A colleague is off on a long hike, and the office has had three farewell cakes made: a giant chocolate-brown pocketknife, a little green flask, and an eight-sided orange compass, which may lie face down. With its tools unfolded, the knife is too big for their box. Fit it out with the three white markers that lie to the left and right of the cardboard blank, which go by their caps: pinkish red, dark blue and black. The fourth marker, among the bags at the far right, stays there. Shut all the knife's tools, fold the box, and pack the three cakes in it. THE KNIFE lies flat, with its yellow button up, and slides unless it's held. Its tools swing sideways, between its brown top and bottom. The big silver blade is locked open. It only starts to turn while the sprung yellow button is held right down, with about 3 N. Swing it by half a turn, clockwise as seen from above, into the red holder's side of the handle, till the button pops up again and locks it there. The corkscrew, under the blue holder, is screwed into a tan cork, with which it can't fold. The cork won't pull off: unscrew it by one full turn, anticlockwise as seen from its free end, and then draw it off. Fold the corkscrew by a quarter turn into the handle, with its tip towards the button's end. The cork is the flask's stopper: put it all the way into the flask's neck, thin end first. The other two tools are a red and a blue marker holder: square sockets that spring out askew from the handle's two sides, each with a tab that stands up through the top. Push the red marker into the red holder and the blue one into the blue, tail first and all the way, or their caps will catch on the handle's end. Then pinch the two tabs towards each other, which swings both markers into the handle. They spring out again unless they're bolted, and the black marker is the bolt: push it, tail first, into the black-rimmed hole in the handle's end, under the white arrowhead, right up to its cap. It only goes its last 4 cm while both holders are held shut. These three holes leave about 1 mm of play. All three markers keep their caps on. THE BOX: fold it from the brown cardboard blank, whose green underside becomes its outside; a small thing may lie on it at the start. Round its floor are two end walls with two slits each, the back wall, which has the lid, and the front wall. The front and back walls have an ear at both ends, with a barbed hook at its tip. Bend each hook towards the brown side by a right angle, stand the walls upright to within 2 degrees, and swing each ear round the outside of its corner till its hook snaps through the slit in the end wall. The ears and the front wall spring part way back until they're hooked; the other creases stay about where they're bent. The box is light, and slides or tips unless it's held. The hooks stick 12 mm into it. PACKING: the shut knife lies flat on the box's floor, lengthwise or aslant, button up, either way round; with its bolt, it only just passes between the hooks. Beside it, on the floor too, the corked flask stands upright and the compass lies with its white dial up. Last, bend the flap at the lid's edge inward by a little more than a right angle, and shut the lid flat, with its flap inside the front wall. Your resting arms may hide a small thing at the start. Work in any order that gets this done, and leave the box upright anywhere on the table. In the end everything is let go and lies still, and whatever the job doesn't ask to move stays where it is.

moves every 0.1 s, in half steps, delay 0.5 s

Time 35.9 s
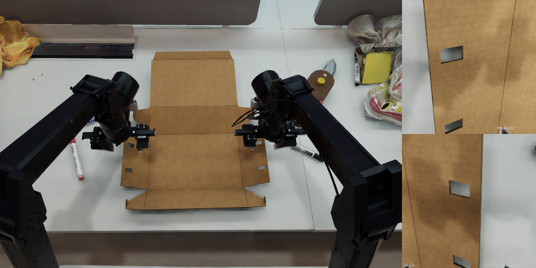C563 R540697340499600498600501504055 L452696336501600502600499503056

R501558496 L500558498
R498574498 L502574502
R496576503 L501576506502502498500
R477550505 L521548509
R459522505 L539520509
R455496502 L543494508
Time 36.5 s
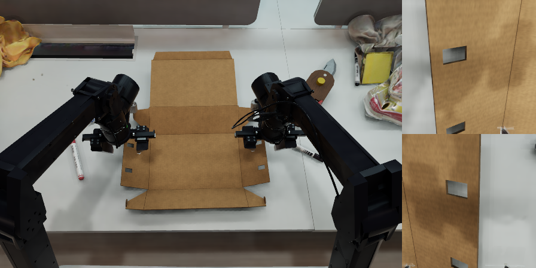C563 R541702339499600498600501504055 L451701335501600501600499503056

R466482502 L535482507
R460474499 L540474503
R450472495497500506500 L548472500499502492500
R450478493497500510474 L548476500497502490474
R455484492497500510474 L542482500497502490474
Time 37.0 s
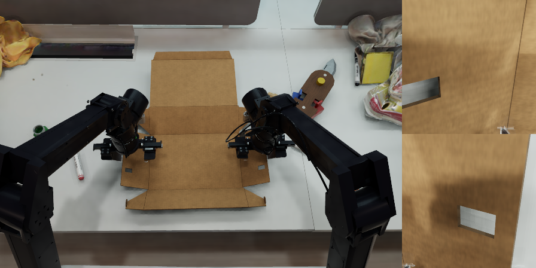C563 R537711339502600499600498505056 L455710335499600502600501503056

R458490495496500516460 L538488501498502486460
R460492495495500520467 L536490499498502482467
R464498495495500520481 L534496498498500482481
R474506497498500512493 L526504499498500486492
R481510487499500490500 L517510490497500510500
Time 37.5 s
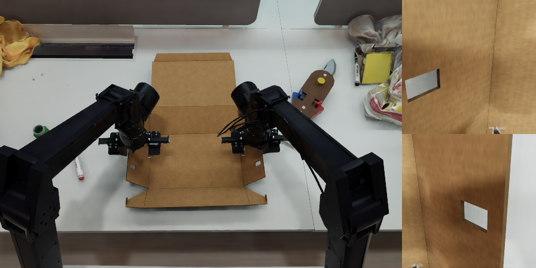C563 R534704340506600500600494503033 L459704336496600502600504503033

R475510478499500474500 L523510481497500526500
R480510469497500477500 L518510472497500522500
R495512465493502489500 L504512466495500509500
R502512472492502497500 L497512473492500503500
R503512478492502497500 L498512482492500503500
